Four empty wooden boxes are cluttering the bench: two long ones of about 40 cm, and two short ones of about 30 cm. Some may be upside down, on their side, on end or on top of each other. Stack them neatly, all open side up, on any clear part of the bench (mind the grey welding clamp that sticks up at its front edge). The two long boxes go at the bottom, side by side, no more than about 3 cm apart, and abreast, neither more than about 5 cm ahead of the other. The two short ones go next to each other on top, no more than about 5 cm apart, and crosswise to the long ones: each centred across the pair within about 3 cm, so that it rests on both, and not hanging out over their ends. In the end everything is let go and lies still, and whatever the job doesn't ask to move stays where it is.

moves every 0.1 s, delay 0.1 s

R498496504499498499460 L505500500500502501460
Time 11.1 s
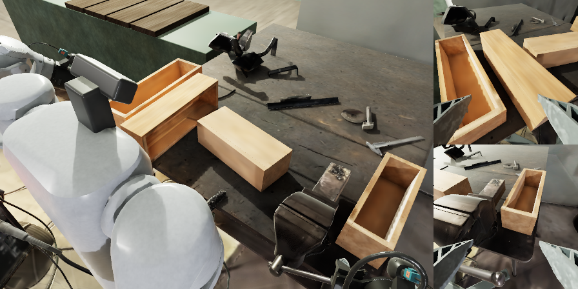C544 R568631310528560575593502464082e481598227 L418627444573558536544500410082e343586349

R496493509498496498460 L510499501501503502460
R495491512497494497460 L512499501501504503460
R495491512497494497460 L512499501501505503460
R495491512498494497463 L512499502501505503463
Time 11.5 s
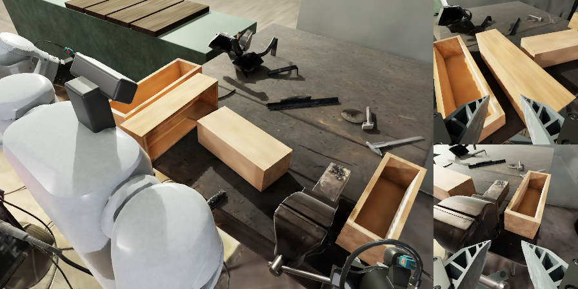C544 R567628313525561575595498469029e483597227 L421627444573560534541502409029e342585352

R495491512498494497480 L512500502501504503479
R496493508498496498500 L508500501501503502500
R496495509498496498500 L509500500501503502500
R495495511497495498500 L511500501501504503500
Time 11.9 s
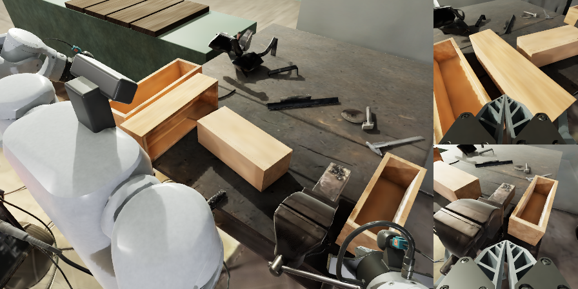C544 R565625317522562575597495475000e487596226 L425627445572562531536505407000e342585357

R494495514497494498500 L513500501501505503500
R494494514497494497500 L512500501501505503500
R494495514498494497500 L511500501501504503500
R494495514498494497500 L512500501501504503500
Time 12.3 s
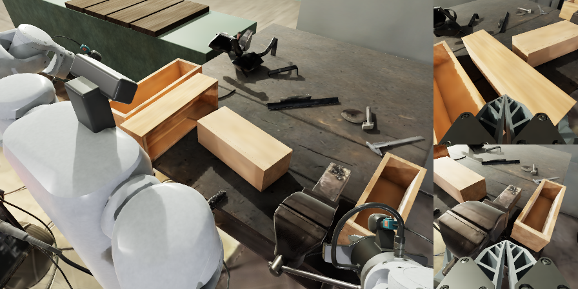C544 R563623322519564574598491483000e491595226 L430627445572564527530507405000e341584363

R495496510498496498500 L509500501501503502500
R495497510498496498500 L509500501501503502500
R495497512498495498500 L510500501501504503500
R494497514497494497500 L512500501501505503500
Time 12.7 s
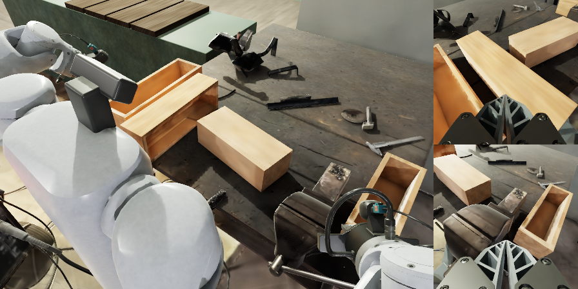C544 R561622327516566573599487490000e496594227 L435627445571567524524510403000e342584368

R494497515497494497500 L512501501501504503500
R494498515497494497500 L512501501501504503500
R495498514497494497500 L512501501501505503500
R496498511498496498500 L509501501501503502500
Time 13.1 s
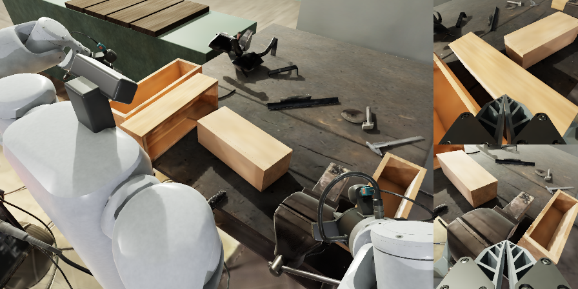C544 R559621332513568572599484497000e501593227 L439627446569569521518512402000e342583374

R496499511499496498500 L509501500501503502500
R495499513498495497500 L511501500501504502500
R494500515497494497500 L512501500501505503500
R493500515497494497500 L512502501501504503500
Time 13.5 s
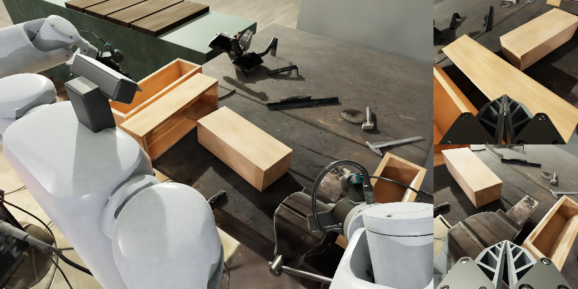C544 R557621336511570571598481504000e506592229 L443627446568571519513514402000e344583379

R494500515498494497500 L512501501501504503500
R494499515498494497500 L512501501501504503500
R495500511498496498500 L509501500500503502500
R495501511498496498500 L509502500500503502500
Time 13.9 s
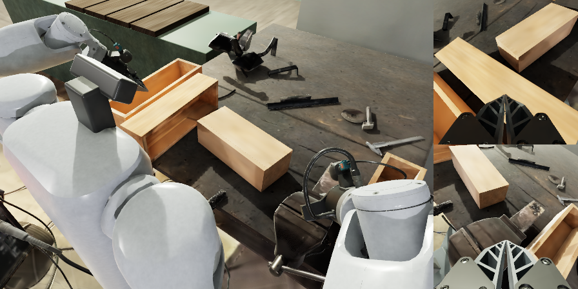C544 R555621342508572569597478512000e513590231 L447628446566573516507515401000e346582385

R495502512498495497500 L510502501501504502500
R494502514498494497500e516490507 L512502500501505503500
R494502515497494497500e517490508 L512503500501505503500
R494503514497494498500 L512502501501504503500
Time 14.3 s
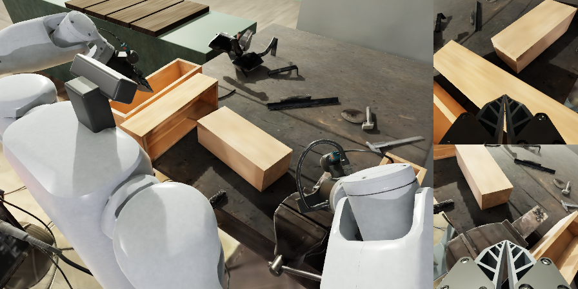C544 R553621347506574567595474520000e519588233 L452629446564575513500517401000e348582391

R495502514498494497500 L512502501501504503500
R496501511498496498500 L509501500501503502500
R496502511498496498500 L509503500500503502500
R496503513498495498500 L510504501501504502500
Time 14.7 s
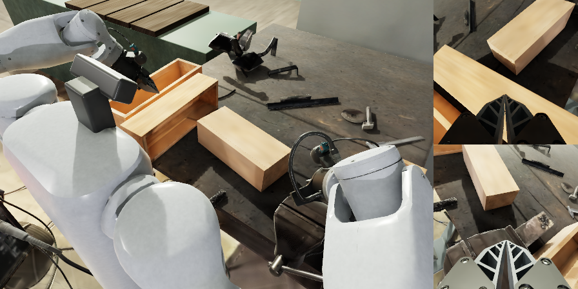C544 R551622351504575566593473526000e524586236 L455630446562577511496518402000e351582396

R495504514498495497500 L512504500501505502500
R495505514498495497500 L512503500501505503500
R494505514497494497500 L512503501501504503500
R494506514497494498500 L512503500501504502500
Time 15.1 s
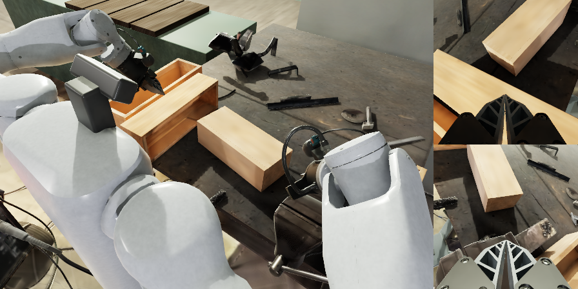C544 R550623356503577564590470533000e530585240 L459631446560579509489519402000e354583402

R495504511498496499500 L508503500500503502500
R495504510498496498500 L508503500500503502500
R496506511498495497500 L510504501501504502500
R495507513498494498500 L511505500501504503500
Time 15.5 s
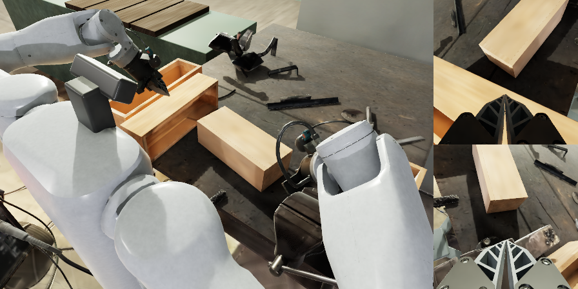C544 R548625361501579561586468539000e535585245 L463632447558581507484520403000e357583406

R495508513497494498500 L512505500501504503500
R494508513497494498500 L512505500501505503500
R493508513497494498500 L511505500500505503500
R495506509498496499500 L508503501500503502500
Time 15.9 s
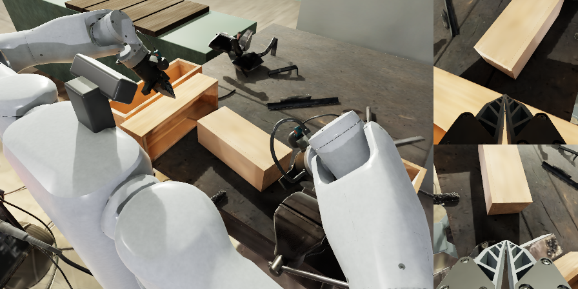C544 R546628366499581558581466548000e541584251 L468635447554584504476520405000e362584412

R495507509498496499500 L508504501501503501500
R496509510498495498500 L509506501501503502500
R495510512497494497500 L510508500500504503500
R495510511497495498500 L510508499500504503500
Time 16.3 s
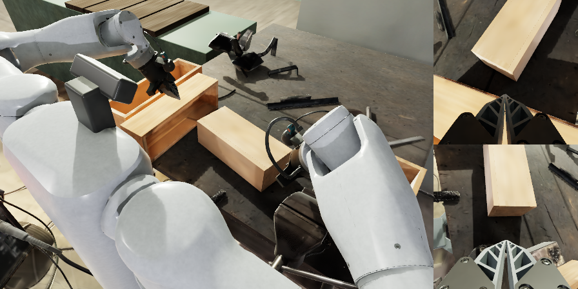C544 R545630370498582557578465553000e545584256 L471636447553585503472521406000e366584415

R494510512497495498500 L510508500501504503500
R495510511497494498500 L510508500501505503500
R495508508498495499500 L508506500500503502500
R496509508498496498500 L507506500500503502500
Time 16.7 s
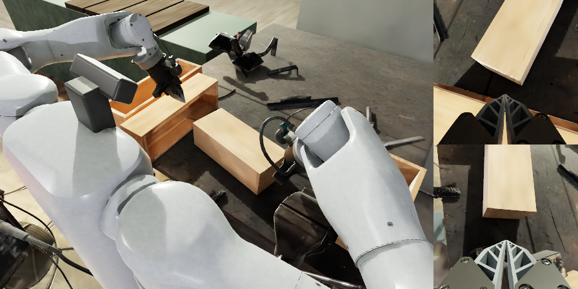C544 R543634374497584553573465559000e549583262 L475639447550587501466521408000e371585419

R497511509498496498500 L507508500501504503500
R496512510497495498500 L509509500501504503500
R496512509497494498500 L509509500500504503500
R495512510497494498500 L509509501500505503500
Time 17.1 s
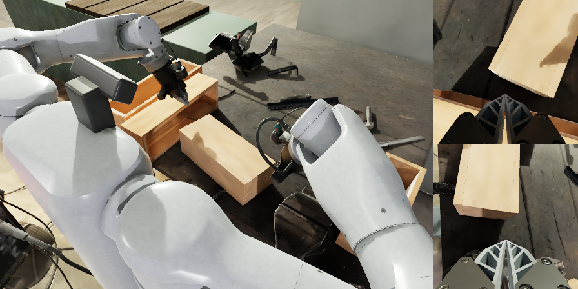C544 R542638378497586551568465565000e551584267 L477642447546589500461520410000e375585422

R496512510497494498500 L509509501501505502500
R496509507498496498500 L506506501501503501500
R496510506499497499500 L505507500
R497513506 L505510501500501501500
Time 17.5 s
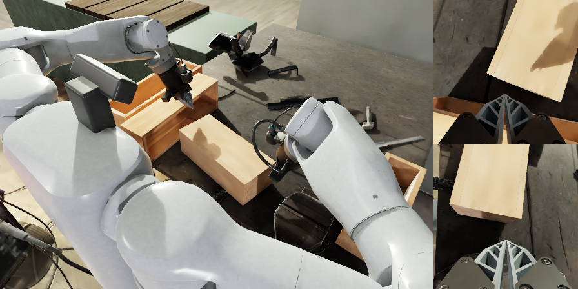C544 R541641381496588548562465570000e554584273 L480645448544590499456520413000e379586424

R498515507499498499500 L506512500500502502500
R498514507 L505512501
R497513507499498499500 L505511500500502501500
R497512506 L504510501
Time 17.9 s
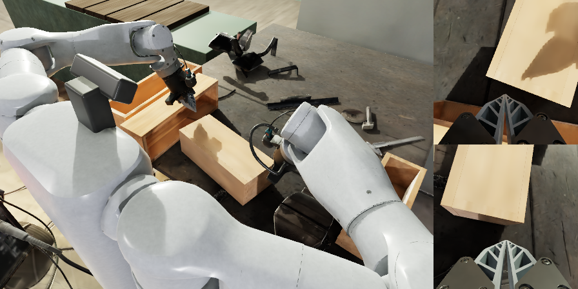C544 R540647384496588547560464572000e555585277 L483649448542591498453520414000e382587426

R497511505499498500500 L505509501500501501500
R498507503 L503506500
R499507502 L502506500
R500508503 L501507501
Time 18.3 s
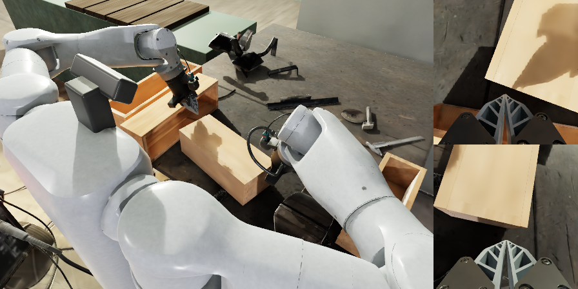C544 R540650385495588546559465573000e556586279 L484651448542591498452520414000e384588427

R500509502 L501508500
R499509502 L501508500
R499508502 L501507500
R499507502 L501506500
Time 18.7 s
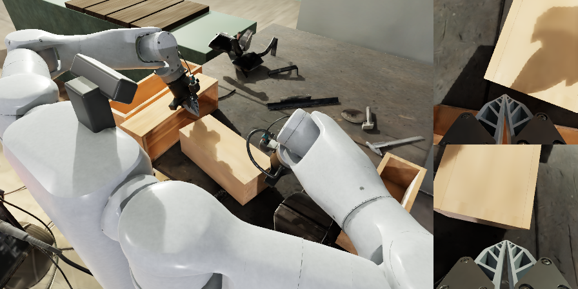C544 R540652386495588546559465573000e556586280 L484654449542591498452520414000e384588427

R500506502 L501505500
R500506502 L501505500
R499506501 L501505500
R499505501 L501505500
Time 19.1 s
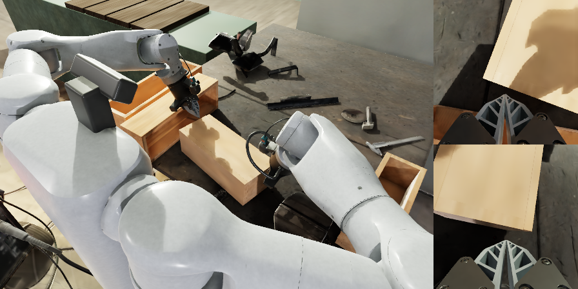C544 R540654387495588546559465573000e556587281 L485655449542591498452520414000e385589427

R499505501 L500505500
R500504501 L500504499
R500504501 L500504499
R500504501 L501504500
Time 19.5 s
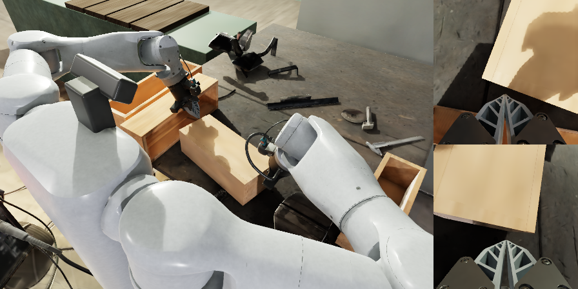C544 R539656387495588546559465573000e556588282 L485656449542591498452520414000e385589427

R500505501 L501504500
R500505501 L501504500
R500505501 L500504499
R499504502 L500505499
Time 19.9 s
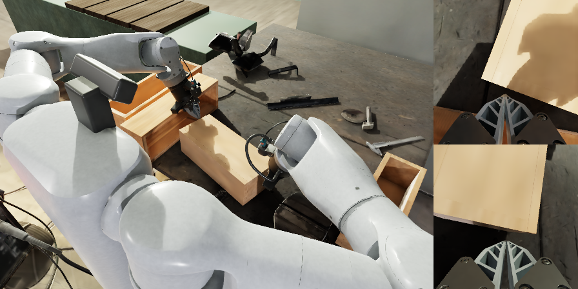C544 R539657388495588546559465573000e556588282 L485657449542591498452520414000e386589427

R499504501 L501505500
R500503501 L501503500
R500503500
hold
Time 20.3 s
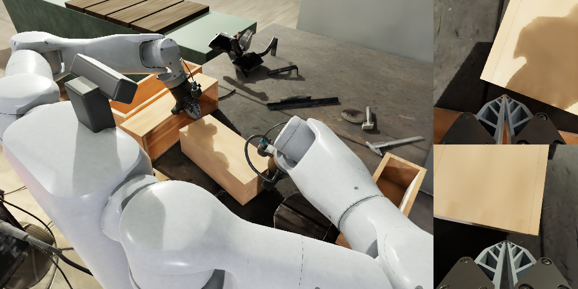C544 R539658388495588546559465573000e556588283 L486658450542591498452520414000e386590427

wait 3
R495500496 L496501495500501502500
R490500493499500501500 L491501491499502503500
R488501490 L490500490499502503500
R489501490498501501500 L490499491499501503500
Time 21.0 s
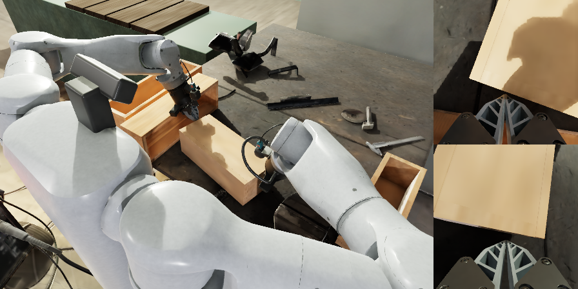C544 R536659386495589546559466573000e556589282 L483659446539592496450517415000e385589427

R489500490 L491499491499502503500
R489500492499500501500 L492498492
R491500493 L492498493500501502500
R492500493499500502500 L493499494
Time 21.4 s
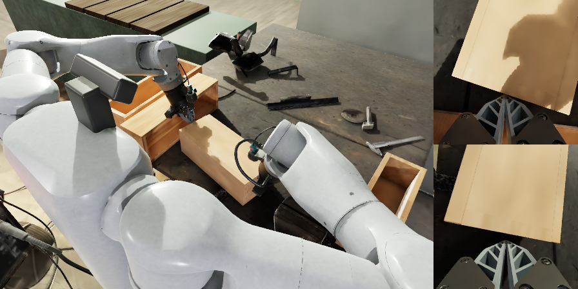C544 R532659384494589544559467574000e556589281 L480659443535593494448514416000e384589426

R493500493 L494499495500501502500
R496500495 L496499497
R496500496 L497498498
R495500496 L496499497500501501500
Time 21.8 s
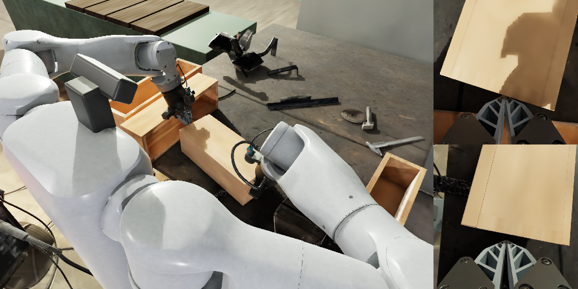C544 R530659382493590544559469574000e555589279 L478659441533594493447512416000e383588426

R495500495499501501500 L495499496
R495500495 L496499496500501501500
R496499496 L496499497
R496499497 L496499498500500501500
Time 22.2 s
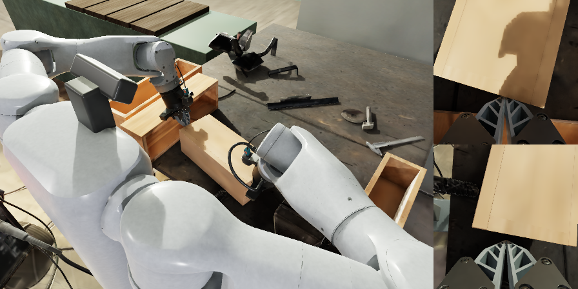C544 R528659380493590543560470574000e555589279 L476659439532594492445511417000e382588426

R497499498 L496499498
R497499498 L497498498500501501500
R497499497499500501500 L497499499
R498499497e500494500 L498499499
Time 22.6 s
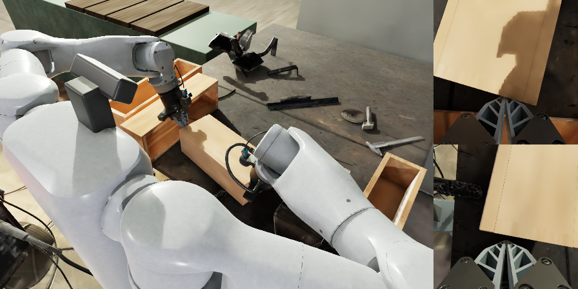C544 R527659379492590543560470574000e555589278 L475659438530595491445510417000e381588425

R498499498e500494500 L498499498500500501500
R498498499 L498499498
R497499498 L498499498
R497500497 L498499498500501501500
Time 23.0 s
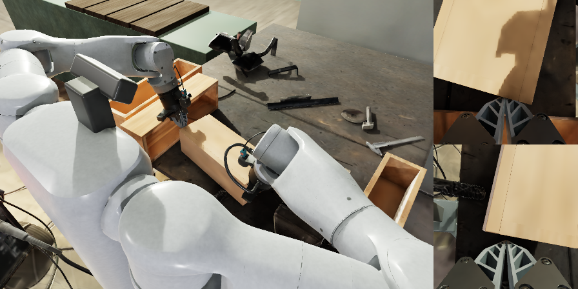C544 R525659378492590542560471574000e555587278 L474659437530595490444509418000e381588425

R498500497 L497499499
R497500497 L498498499
R497500497 L498499498
R498500497 L498499499
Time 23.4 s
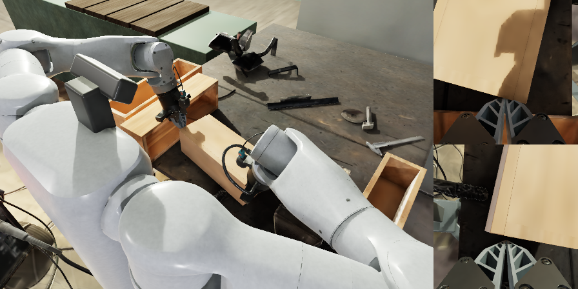C544 R524659377492590542560471574000e555587278 L473659436529595490443508418000e380587425

hold
hold
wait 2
R496500503499501501500 L503498497500500501500
R493499507499501502500 L507497493
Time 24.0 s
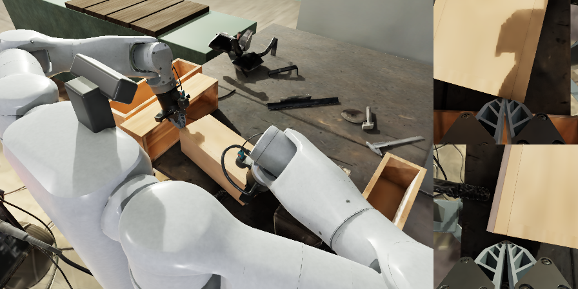C544 R524659377492591541561472574000e555587278 L473659436528595490444508418000e380587425

R492497508 L507497490
R495497505 L505498491
R495495505 L506496492
R496493506 L506494493
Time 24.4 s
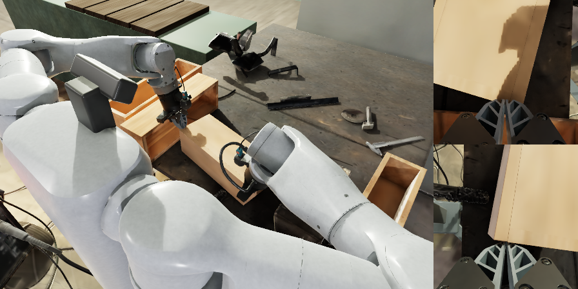C544 R523659378492591540563473573000e556587280 L474659435527596492445509417000e382587426

R498489508 L509490496
R500485510 L510488498
R503482513 L513485501
R505481514e502487508 L515484502
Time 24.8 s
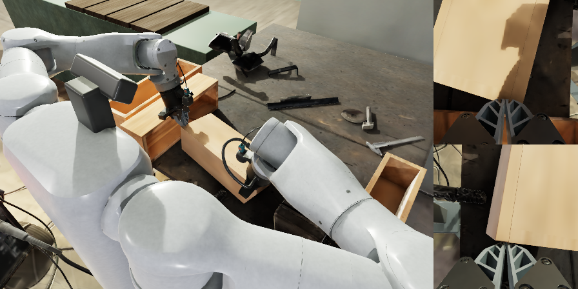C544 R525657379492591540563474573000e556586281 L475656436527596491445508417000e383587426

R507481516e502486509 L517483504
R509480517502498499500 L518483504
R507483516 L517485504
R505486515 L516488503
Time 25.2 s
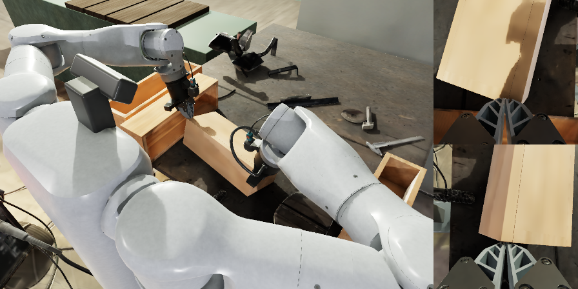C544 R529651383492591540563474573000e556583284 L480651440527596491445508417000e388585428

R505488514502498500500 L515489502
R501490511502498500500 L511492498
R502491511502498500500 L512493498
R503490512502497501500 L514493500
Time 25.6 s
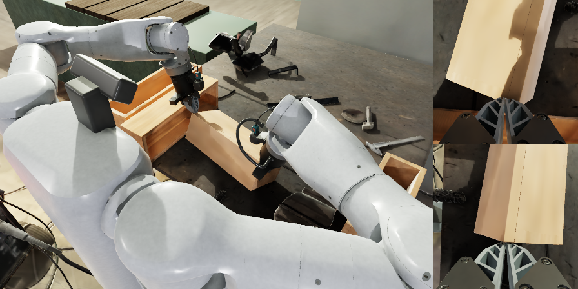C544 R533649387492591540563474573000e557581286 L484648443527596492445508417000e392584430

R505489514502498500500 L516492501e515491504
R502491511 L511494498e510491503
R501492512502498500500 L511494498
R503491513502497500500 L514494500
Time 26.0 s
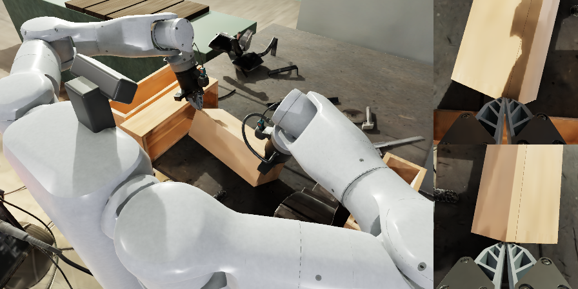C544 R536648389492591540563474573000e557580288 L487647446527596492445509417000e395582431

R506491515502497500500e500490510 L516494501
R501492511502498500500e500491507 L511495497
R501493511 L512496497
R503494513 L514496499
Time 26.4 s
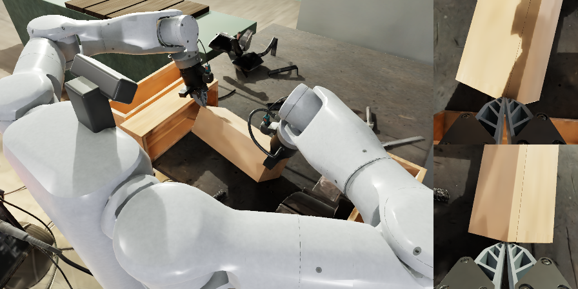C544 R539646392493591540563473573000e557578290 L490646449527596492445509417000e399581432

R505494514501497501500 L516496501
R500494511501497501500 L512496497
R500495511 L513497497e512493501
R502496512 L515498499e515492501
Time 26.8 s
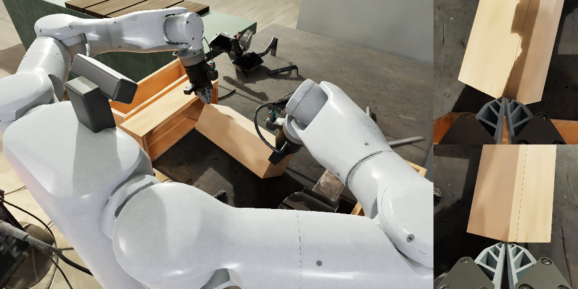C544 R543646395492591540563474573000e557578293 L494645452527596492445509417000e404581432

R504496514 L517498501
R500496511 L512498497
R499498511 L512499497
R501499512 L515500498
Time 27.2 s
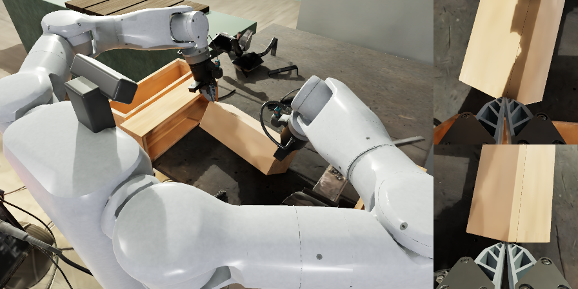C544 R547646399492591540563473573000e557578296 L497645455527596492445509417000e409579433

R503500514 L517501499
R499499510 L512501495
R498500510 L512502495
R500501512 L514504497
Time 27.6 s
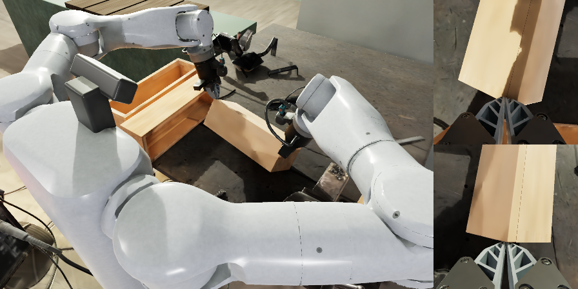C544 R550646402492591541563473573000e557578299 L501646458528596493445509417000e413579433

R501501512 L515504497
R500502512 L515505497e517497499
R501503513 L515506498e518497499
R498501511 L513503496
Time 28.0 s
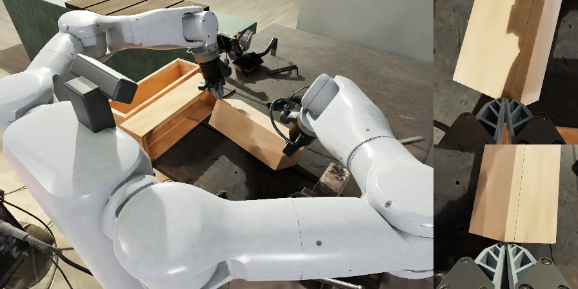C544 R554648405492591540563473573000e557578302 L505648461527596492445509417000e418579432

R498501511 L514502496
R498502512 L515504496
R498503511 L514505495
R496502509 L512505493
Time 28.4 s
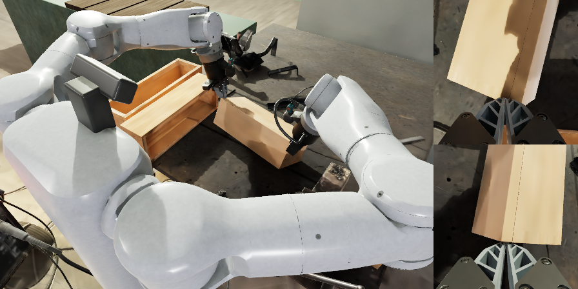C544 R556650407492591540563473573000e557579304 L507649464527596493445509417000e422579432

R497500505 L506502495
R498498501 L502501497
R500498499 L499500500
R503498497 L498500502
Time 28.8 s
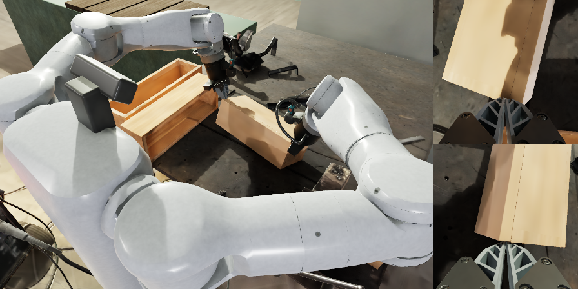C544 R557651408491591541562473574000e557579305 L508650465528596491444508418000e424580432

R505499496 L496500504
R507485494 L495487506
R508471493 L493473507e499482499
R507475497 L497477507e499484499
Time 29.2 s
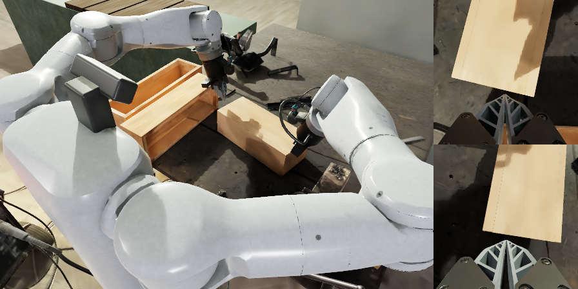C544 R558648405490591540562474574000e557578303 L506647466527596489443507418000e424579432

R504489501 L499491505
R500499500 L500500500
hold
hold
